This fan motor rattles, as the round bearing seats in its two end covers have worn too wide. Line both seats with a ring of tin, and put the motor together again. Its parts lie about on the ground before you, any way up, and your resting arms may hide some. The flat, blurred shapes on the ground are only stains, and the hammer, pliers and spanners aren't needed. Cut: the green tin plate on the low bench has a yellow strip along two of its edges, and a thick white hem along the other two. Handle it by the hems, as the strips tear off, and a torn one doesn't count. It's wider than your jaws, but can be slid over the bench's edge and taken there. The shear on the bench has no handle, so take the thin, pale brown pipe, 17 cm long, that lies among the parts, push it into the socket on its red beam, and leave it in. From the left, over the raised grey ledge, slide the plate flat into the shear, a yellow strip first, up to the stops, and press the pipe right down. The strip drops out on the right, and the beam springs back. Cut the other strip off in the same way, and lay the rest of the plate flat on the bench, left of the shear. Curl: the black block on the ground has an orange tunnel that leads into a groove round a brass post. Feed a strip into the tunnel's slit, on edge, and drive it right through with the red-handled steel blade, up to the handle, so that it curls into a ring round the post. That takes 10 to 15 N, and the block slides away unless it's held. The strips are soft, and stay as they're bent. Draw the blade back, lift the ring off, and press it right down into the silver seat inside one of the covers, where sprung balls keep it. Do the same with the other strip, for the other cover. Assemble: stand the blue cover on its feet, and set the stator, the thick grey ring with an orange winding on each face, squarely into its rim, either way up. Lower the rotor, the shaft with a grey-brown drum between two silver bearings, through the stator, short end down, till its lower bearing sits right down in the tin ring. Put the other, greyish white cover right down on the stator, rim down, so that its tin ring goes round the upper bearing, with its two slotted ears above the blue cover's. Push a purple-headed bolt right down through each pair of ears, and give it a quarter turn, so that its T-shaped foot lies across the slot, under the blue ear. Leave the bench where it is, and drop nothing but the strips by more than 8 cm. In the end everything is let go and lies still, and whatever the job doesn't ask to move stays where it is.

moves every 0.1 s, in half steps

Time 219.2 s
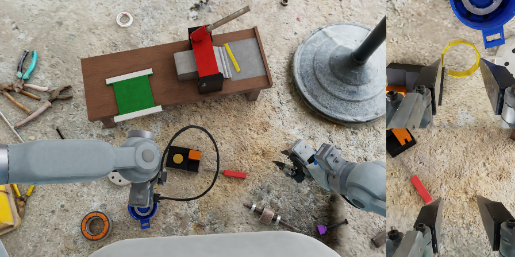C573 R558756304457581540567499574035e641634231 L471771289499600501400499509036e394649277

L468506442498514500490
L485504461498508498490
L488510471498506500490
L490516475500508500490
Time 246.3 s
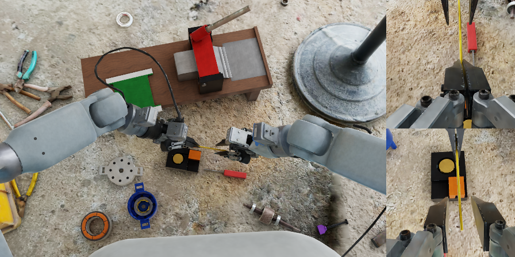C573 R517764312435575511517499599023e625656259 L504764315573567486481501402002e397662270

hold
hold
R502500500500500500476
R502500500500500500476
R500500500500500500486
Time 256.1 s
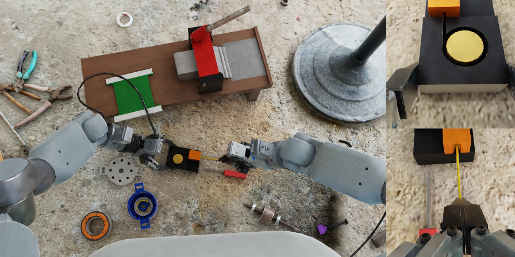C573 R520795311436576512517499598002e613671262 L486798314574565487481502402070e414680266

R480500505 L485514489
R478500504 L485514489
R480500505 L485514489
R480500505 L485514489
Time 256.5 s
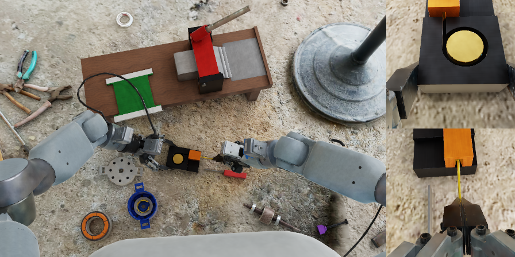C573 R516795312436576512517499599002e611672263 L486798314574565487481502402070e414680266

R480500505 L485514489
R478500504 L485514489
R480500505 L485514489
R484500503 L485514489
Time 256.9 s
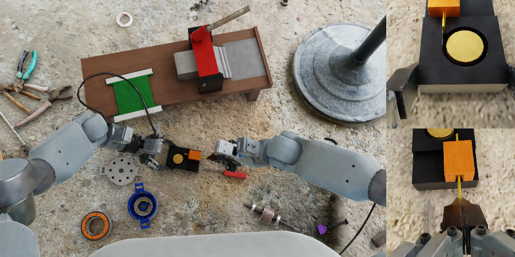C573 R512795313436576512517499598002e609673264 L486798314574565487481502402070e414680266

R488500503 L485514489
R486500503 L485514489
R486500503 L485514489
R486500503 L485514489
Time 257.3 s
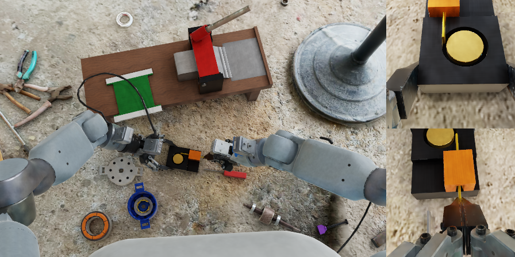C573 R509795313436576512517499598002e607674264 L486798314574565487481502402070e414680266

R492500501 L485514489
L485514489
L485514489
L485514489
L485514489
L485514489
L485514489
L485514489
L485514489
L485514489
R500500500500500502514 L485514489
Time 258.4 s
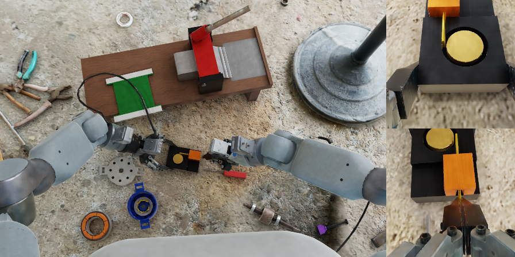C573 R508795314436576512517499598002e607674265 L486798314574565487481502402070e414680266

R500500500500500502510 L485514489
R500500500498500500507 L485514489
L485514489
L485514489
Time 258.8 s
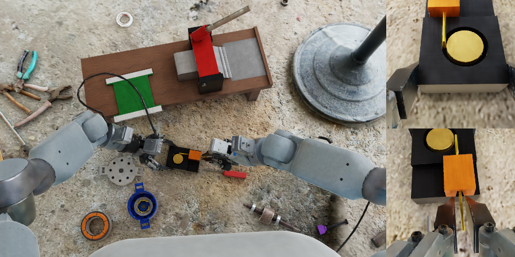C573 R508795313435575512518500598011e607674265 L486798314574565487481502402070e414680266

L485514489
R502490498 L485514489
R504480498 L485514489
R506474500 L485514489
R504474500 L485514489
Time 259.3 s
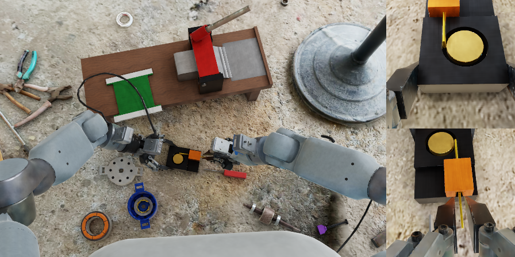C573 R509791313436576512518500598011e609672265 L486798314574565487481502402070e414680266

R500484500506484494540 L485514489
R498492498511470491540 L485514489
R496496502513468489540 L485514489
R498500502513468487540 L485514489
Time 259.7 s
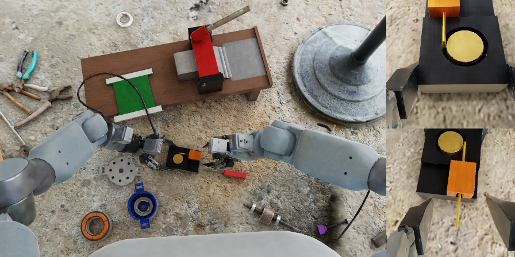C573 R509790314439579505498492600059e608670269 L486798314574565487481502402070e414680266

R496500500513468487531 L485514489
R498498500513468489517 L485514489
R498498498511468489505 L485514489
R496498500511466489500 L485514489
